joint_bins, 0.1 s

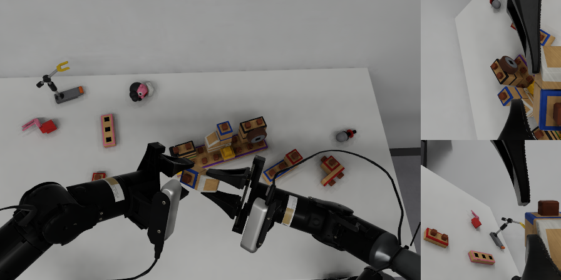R joints 38 68 -25 -43 -45 -11, 196 -13 270, 39 92 -3, 69 -27 67, 31. L joints -43 63 -59 -19 39 88, 198 34 298, 38 -71 -60, -65 25 -71, 50. Camera 5 1 853, 43 -3 -90, -6 -100 1

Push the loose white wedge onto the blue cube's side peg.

130 126 128 124 133 134 49 138 123 124 122 141 137 128
